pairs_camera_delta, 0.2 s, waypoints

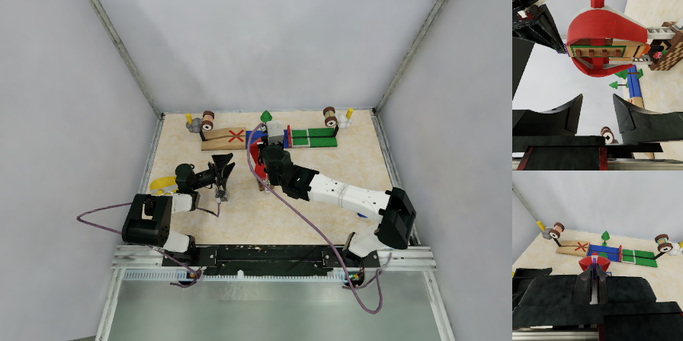R 34 -97 826, -16 -76 63, 99 -16 7, 5. L -94 -38 916, 93 -33 14, 4 49 87, 62. Camera 972, -4 -49 -87

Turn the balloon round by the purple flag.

R: position x=+11 y=-7 z=+4 rotation rx=+0.4 ry=+6.3 rz=+8.1 grip=-5 | L: rotation rx=+0.1 ry=+0.0 rz=+0.0 grip=+1
